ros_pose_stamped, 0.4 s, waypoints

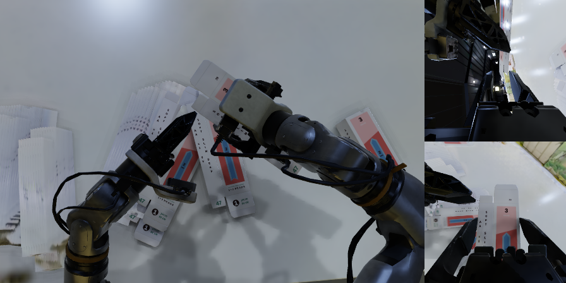R 348 -25 168, 53 52 -67, 80 -56 20, 74. L 328 41 173, 71 -71 2, 15 13 -98, 27. Camera 102 13 916, 25 -1 -97, -3 -100 0
right_pose: {position: {x: 0.3481, y: -0.0255, z: 0.1681}, orientation: {x: -0.791, y: -0.456, z: -0.395, w: 0.102}}
right_gripper: {position: 0.0737}
left_pose: {position: {x: 0.3280, y: 0.0410, z: 0.1733}, orientation: {x: -0.202, y: 0.671, z: -0.629, w: 0.337}}
left_gripper: {position: 0.0267}

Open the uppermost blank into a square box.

right_pose: {position: {x: 0.3483, y: -0.0257, z: 0.1674}, orientation: {x: -0.791, y: -0.457, z: -0.394, w: 0.101}}
right_gripper: {position: 0.0632}
left_pose: {position: {x: 0.3385, y: 0.0314, z: 0.1621}, orientation: {x: -0.095, y: 0.656, z: -0.698, w: 0.270}}
left_gripper: {position: 0.0260}
